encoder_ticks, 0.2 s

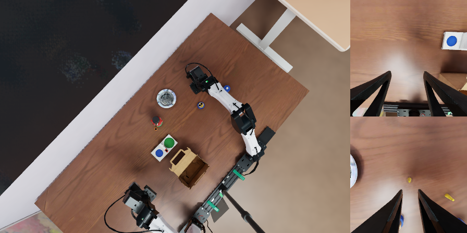R joints -10 134 109 -47 -1 0, 515 -352 55, 30 -6 -95, -19 -98 0, 31. L joints 5 89 78 -64 1 6, 328 284 183, 25 1 -97, -1 -100 -1, 62. Camera 358 -5 1345, 10 -9 -99, -75 -66 -1
1930,3576,3287,1513,2037,2049,31,2109,3062,2937,1316,2062,2121,62

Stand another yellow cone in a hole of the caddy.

1931,3570,3280,1521,2039,2050,31,2109,3062,2937,1316,2062,2121,61
